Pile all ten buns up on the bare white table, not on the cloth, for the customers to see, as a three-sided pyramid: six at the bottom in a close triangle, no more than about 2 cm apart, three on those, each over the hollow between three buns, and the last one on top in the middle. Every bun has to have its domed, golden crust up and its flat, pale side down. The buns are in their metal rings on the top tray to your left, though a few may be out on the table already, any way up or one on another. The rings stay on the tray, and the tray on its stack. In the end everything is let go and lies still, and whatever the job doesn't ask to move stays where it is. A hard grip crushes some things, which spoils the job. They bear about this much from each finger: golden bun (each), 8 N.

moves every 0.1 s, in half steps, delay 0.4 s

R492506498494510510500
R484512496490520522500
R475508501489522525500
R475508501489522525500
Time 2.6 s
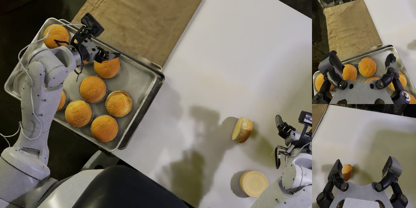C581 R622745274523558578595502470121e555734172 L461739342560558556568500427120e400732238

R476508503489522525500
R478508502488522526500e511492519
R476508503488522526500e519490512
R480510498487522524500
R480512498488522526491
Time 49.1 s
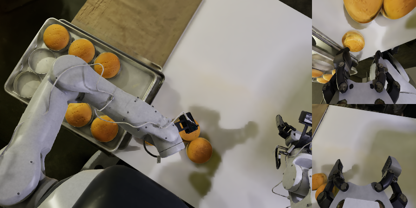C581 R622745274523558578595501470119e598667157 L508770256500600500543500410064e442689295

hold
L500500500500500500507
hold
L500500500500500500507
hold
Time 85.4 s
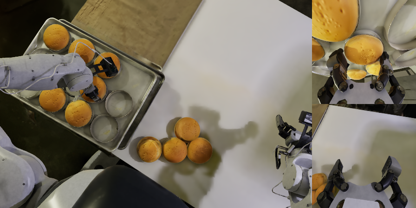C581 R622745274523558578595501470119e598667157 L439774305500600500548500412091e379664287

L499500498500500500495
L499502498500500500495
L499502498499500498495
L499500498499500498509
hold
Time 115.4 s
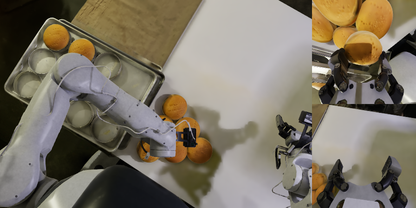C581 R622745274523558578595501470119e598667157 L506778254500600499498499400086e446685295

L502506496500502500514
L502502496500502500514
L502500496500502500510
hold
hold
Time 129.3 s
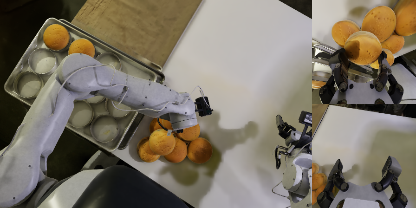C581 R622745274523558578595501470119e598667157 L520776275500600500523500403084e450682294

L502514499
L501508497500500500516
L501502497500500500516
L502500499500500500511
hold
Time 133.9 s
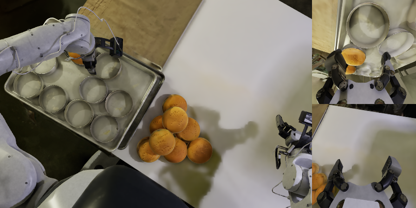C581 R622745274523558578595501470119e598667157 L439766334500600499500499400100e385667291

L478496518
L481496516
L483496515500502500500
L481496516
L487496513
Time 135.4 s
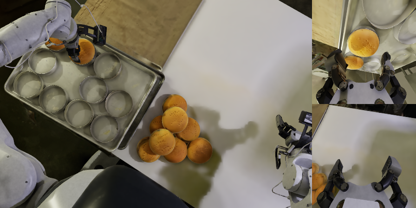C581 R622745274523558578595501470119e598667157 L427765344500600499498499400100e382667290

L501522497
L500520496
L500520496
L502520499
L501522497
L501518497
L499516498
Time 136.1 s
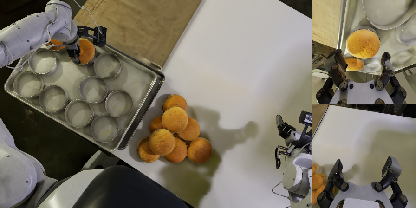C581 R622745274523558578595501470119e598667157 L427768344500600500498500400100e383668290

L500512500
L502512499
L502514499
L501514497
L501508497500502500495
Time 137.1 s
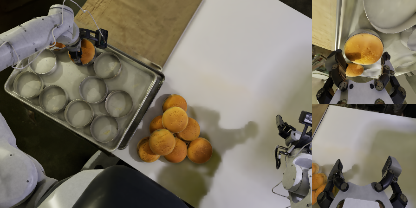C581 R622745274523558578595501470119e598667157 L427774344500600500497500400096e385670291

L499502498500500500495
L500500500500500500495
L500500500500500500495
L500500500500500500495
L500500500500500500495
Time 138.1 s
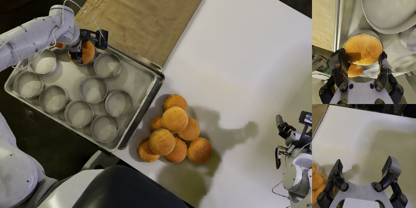C581 R622745274523558578595501470119e598667157 L427774343500600500497500400084e385670291

L500486500500500500507
L500472500
L508450498
L519436493502502499500
L539450479503506498500
L552470466503508498500
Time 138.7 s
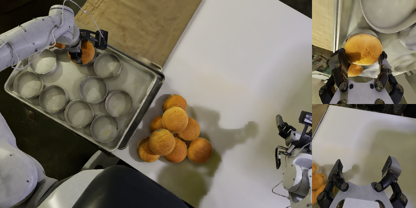C581 R622745274523558578595501470119e598667157 L426772343499600499497499400085e384669291

L556488457499508498500
L557492459499508498500
L560494457502510499500
L560494457502510499500
L559496455502510499500
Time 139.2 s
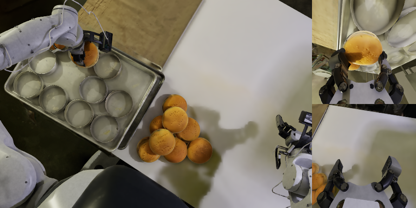C581 R622745274523558578595501470119e598667157 L433764337499600499494499400085e382666289

L559496455501510497500e517514509
L559496455499510498500e518516510
L558498453500508500500
L559498451500508500500
L557498452499510498500
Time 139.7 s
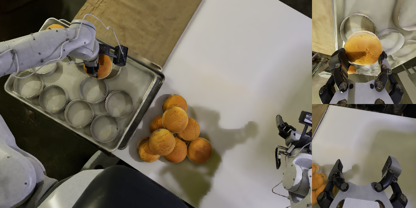C581 R622745274523558578595501470119e598667157 L448763325500600500487500401085e386667292

L556500453499510498500
L556500453500508500500
L557498452500508500500
L558498453500510500500
L558498453499510498500
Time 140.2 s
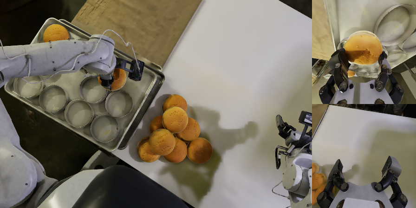C581 R622745274523558578595501470119e598667157 L462763313500600500480500402085e393670295

L557498452499510498500
L556498453500508500500
L556498453500508500500
L556498453500510500500
L556498453500510500500
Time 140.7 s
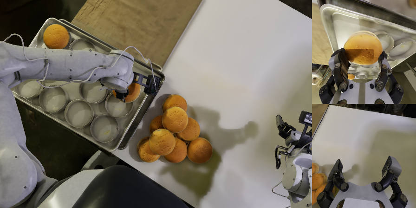C581 R622745274523558578595501470119e598667157 L475763303499600500474499403085e402672299

L557498452501508497500
L556498453501508497500
L554500454500508500500e568490504
L557500454500508500500e571486502
L558496461502510499500
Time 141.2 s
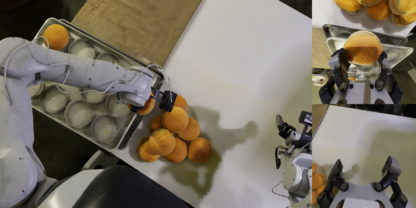C581 R622745274523558578595501470119e598667157 L489763290500600500467500406085e417674301

L556496457502508499500
L556496457502508499500
L557498454500508500500
L556498453500508500500e570488484
L556498453499508498500e570484481
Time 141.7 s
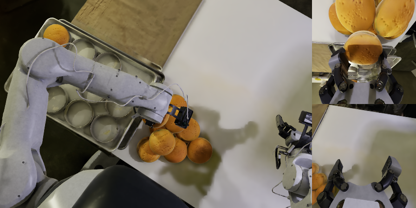C581 R622745274523558578595501470119e598667157 L502763279499600500461500408085e431674301

L557496459502508499500
L557498459502506499500
L557500454502508499500
L554502454500508500500
L552512455498508501500e562496463
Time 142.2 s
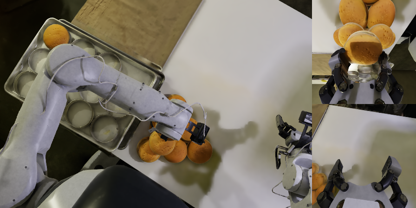C581 R622745274523558578595501470119e598667157 L516763266499600499454499411085e449674296

L550522459500506500500e558498461
L529514483
L515524491
L509538495
L506540490498502501500
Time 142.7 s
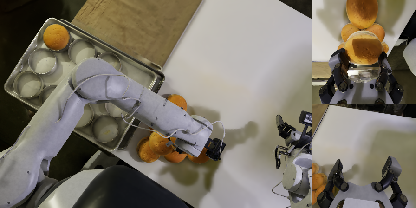C581 R622745274523558578595501470119e598667157 L528765256499600499449499414085e462675289

L503526493
L503522498e509500492
L503520498e508500493
L501516502
L503514501
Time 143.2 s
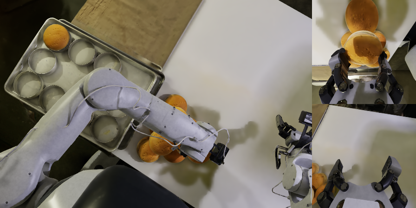C581 R622745274523558578595501470119e598667157 L532772254499600500448499414085e467678285

L501516497
L501510497
L501508497
L502510499
L502512499
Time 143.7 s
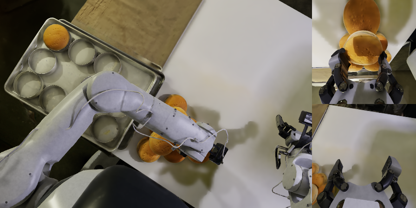C581 R622745274523558578595501470119e598667157 L532777254499600500448499414085e469679283

L501506497500502500516
L502502496499502498516
L502500499501500497511
hold
hold
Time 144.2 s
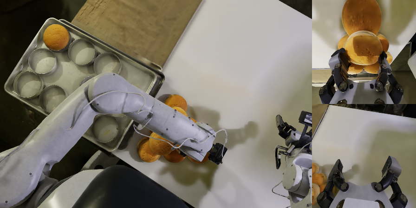C581 R622745274523558578595501470119e598667157 L532779254499600500448499415089e469680283

hold
hold
hold
hold
hold
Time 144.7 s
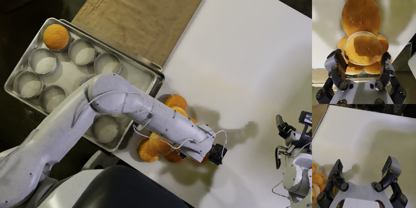C581 R622745274523558578595501470119e598667157 L532779253500600500448500415100e467679284

hold
L487478510
L475454520500498500500
L462452534500494500500
L456464540
L448478542501494502500
L446484542500494500500
L444492543500494500500
L443494546500494500500
L445496545500494500500
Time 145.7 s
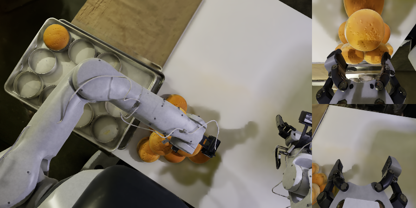C581 R622745274523558578595501470119e598667157 L522771261500600500451500413100e458674292

L445496545500494500500
L444496543500494500500
L445496545500494500500e435500516
L445498545501494502500e433504512
L445498540498492501500
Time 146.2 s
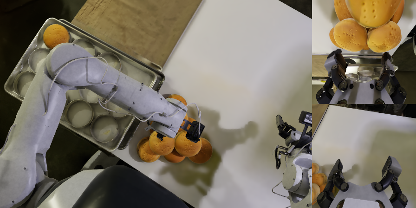C581 R622745274523558578595501470119e598667157 L508769272500600500456500410100e443670298

L444498538498494501500
L444498543500494500500
L445498545500494500500
L445496545500494500500
L445496545500492500500
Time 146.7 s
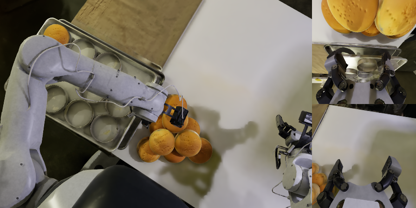C581 R622745274523558578595501470119e598667157 L494769284500600500461500408100e427669301

L445496545500492500500e435504492
L445496545500494500500e436506490
L445498540500494500500
L446498542500494500500
L444498543500492500500
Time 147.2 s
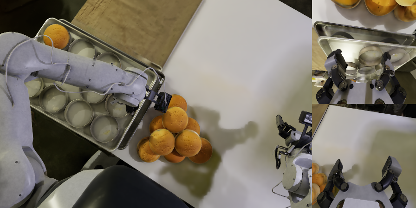C581 R622745274523558578595501470119e598667157 L480768296500600500466500406100e412666301

L446498546500492500500
L446498546500492500500
L444496547500492500500
L444496547500492500500e455506480
L444496547501492502500e457508479
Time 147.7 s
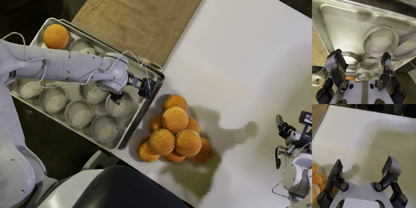C581 R622745274523558578595501470119e598667157 L467768305500600500471500404100e399666298

L443500546500492500500
L443500546500494500500
L443498546500492500500
L445498545500492500500
L444496547500492500500
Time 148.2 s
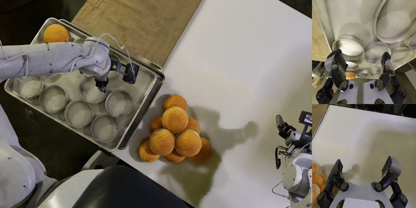C581 R622745274523558578595501470119e598667157 L453767316500600500476500403100e389666293

L444496547501492502500
L443496548503492501500
L444498547502494499500
L442498547500492500500
L442498547500492500500
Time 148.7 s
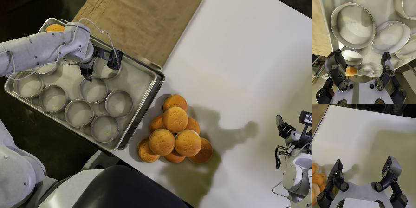C581 R622745274523558578595501470119e598667157 L439767327500600499482499402100e382665290

L442498547501492502500
L443498546501492502500
L442498544500494500500
L441498545500492500500
L443498546500492500500
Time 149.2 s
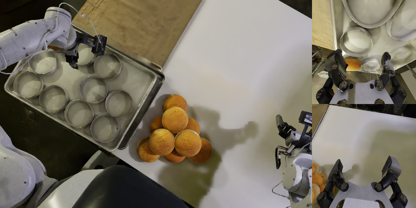C581 R622745274523558578595501470119e598667157 L424766340500600500488500401100e379665287

L467500527
L474500523500496500500
L473500525
L470498527501496502500
L482500517
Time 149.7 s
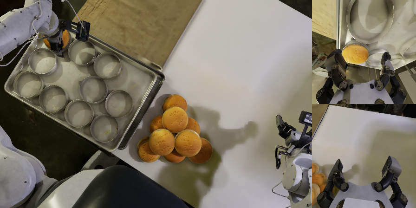C581 R622745274523558578595501470119e598667157 L411765349500600500493500400100e379665287

L487500513498498501500
L487500513
L487500513
L488498512501498502500
L490498511
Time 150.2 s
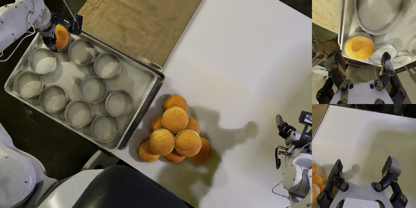C581 R622745274523558578595501470119e598667157 L405765355500600500495500400100e381666289

L496498509
L495498508
L493498509
L492498510
L497498507
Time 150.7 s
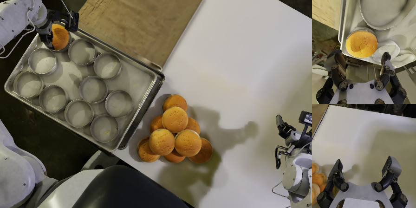C581 R622745274523558578595501470119e598667157 L402765357499600500497500400100e383665290

L500498504
hold
hold
hold
hold
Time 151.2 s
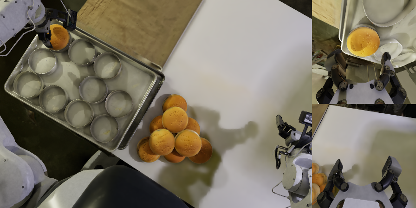C581 R622745274523558578595501470119e598667157 L400765358499600500497500400100e385663291

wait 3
L503510498
L508522493
L503530493
L500528493
L496524498
L496520498
L496518498
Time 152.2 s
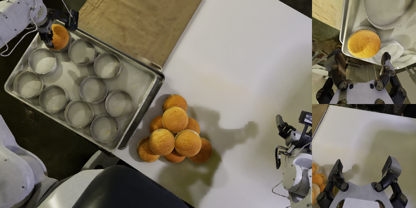C581 R622745274523558578595501470119e598667157 L402767358500600500497500400100e385664292

L498512497e511494507
L498512497e514492508
L496510500
L498510501
L497508499500498500495
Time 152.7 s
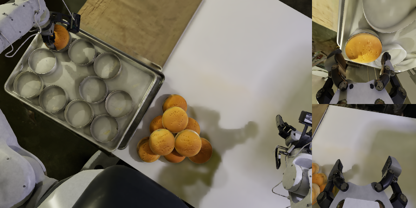C581 R622745274523558578595501470119e598667157 L402772358500600500497500400100e388666293

L498506497500498500495
L498504497500500500495
L498504497500500500495
L496502498500498500495
L496502498498498501495
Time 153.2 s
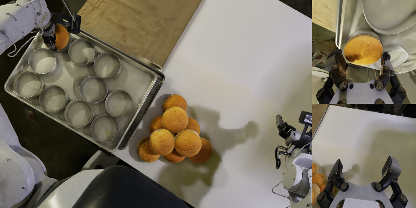C581 R622745274523558578595501470119e598667157 L402774358500600500497500400097e389665294

L496502498498500501495
L499502498500500500495
L502500499500500500495
L500500500500500500495
L500500500500500500495
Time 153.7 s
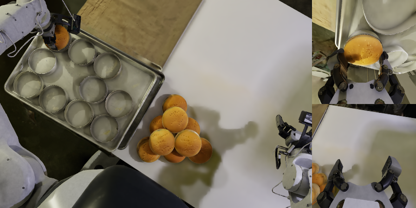C581 R622745274523558578595501470119e598667157 L401774358500600500497500400089e389665294

L500500500500500500495
L500500500500500500509
hold
hold
hold
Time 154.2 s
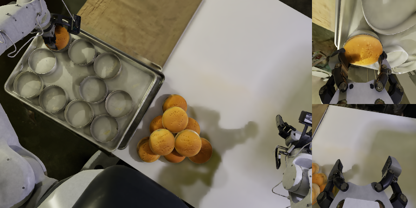C581 R622745274523558578595501470119e598667157 L401774358500600500497500400084e389665294

hold
L500486500500500500507
L500472500
L510450497
L517438490
L538454477
L551474465
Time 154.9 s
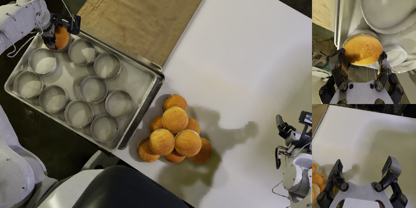C581 R622745274523558578595501470119e598667157 L401773357499600499497499400085e388665293

L559488455
L559494455
L558498453
L557498454
L557496454
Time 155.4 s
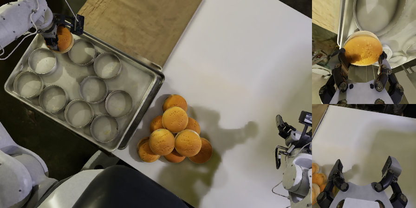C581 R622745274523558578595501470119e598667157 L409763352499600500498500400084e382659290

L557496454
L558498453
L559498455
L561496454
L560494457
